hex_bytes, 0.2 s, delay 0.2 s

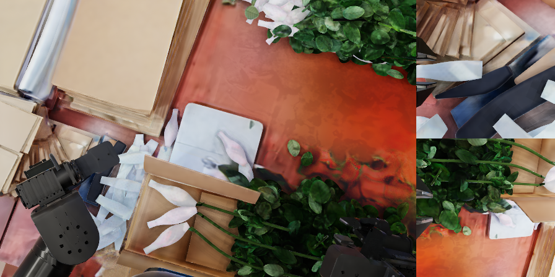R 230 789 5, -26 87 42, 30 -34 89, 24. L -327 967 102, -31 95 9, 45 23 -86, 27. Camera 1002, 0 98 20, 100 0 0

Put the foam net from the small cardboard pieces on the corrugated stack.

800800800800800800C7A8057F38007FF7FA805DDC
